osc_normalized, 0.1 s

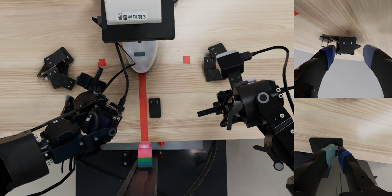R 174 -198 91, 2 -9 -100, 26 -96 9, 5. L 217 169 39, 40 50 -77, -87 48 -14, 42. Camera 154 -29 714, 6 3 -100, -2 -100 -3

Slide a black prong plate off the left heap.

[0.000, 0.000, 0.000, 0.000, 0.000, 0.000, 0.97, 0.010, 0.020, -0.040, -0.003, 0.007, 0.003, 0.16]
